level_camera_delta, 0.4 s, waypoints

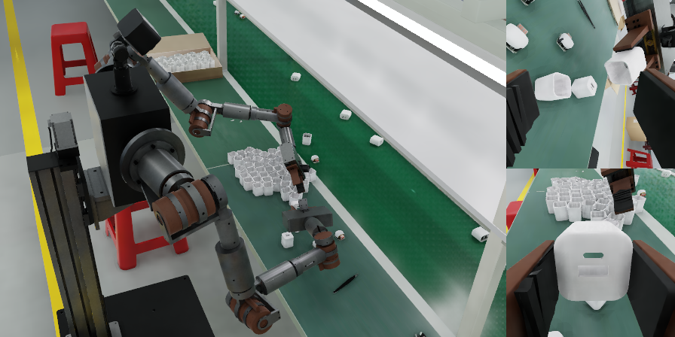R 153 1212 1530, -18 36 92, 98 -2 20, 34. L 161 1214 1669, 16 36 -92, -33 -86 -40, 53. Camera 1342, 0 56 83, 100 0 0

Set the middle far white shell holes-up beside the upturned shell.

R493507473468495490495 L501511518539530479503
